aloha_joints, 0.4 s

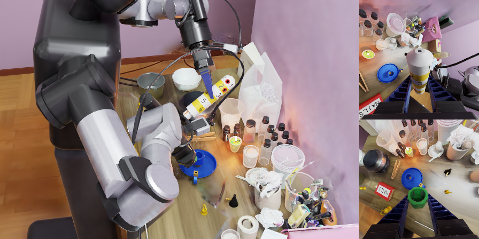R joints -37 -70 62 -149 -28 64 -15, 261 -108 150, 43 37 -82, 34 -91 -23, 46. L joints -45 51 -27 -124 80 66 35, 341 -21 304, 19 -75 -63, -25 -66 71, 40. Camera 104 -983 1110, 11 73 -67, 99 -14 0
[-0.785, 0.882, -0.464, -2.172, 1.400, 1.160, 0.614, 0.39, -0.654, -1.230, 1.086, -2.599, -0.484, 1.121, -0.270, 0.44]

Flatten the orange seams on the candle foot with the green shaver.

[-0.785, 0.882, -0.464, -2.171, 1.400, 1.160, 0.614, 0.00, -0.370, -1.263, 1.135, -2.554, -0.009, 1.061, -0.191, 0.00]
